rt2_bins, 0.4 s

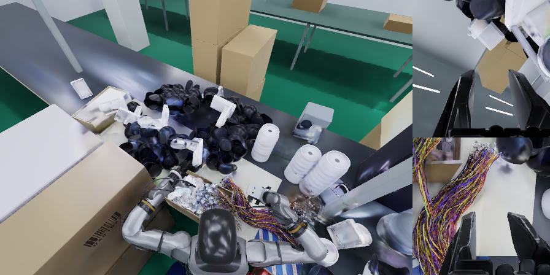R 245 -167 204, 51 32 -80, 84 -39 38, 30. L 366 150 253, 87 -46 -16, 32 79 -52, 31. Camera -89 29 1025, 62 4 -78, 5 -100 -1

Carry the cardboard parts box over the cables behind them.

0 128 154 121 148 136 148 164 128 128 128 128 128 128 162
